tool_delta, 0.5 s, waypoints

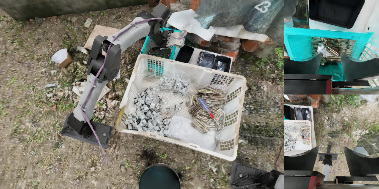R 462 561 100, 12 87 47, 96 1 -28, 87. L -30 919 439, 38 92 -11, -20 -3 -98, 63. Camera 1196, -13 97 22, 99 13 0

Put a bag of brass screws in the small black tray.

R500500500 L520491466505503502501
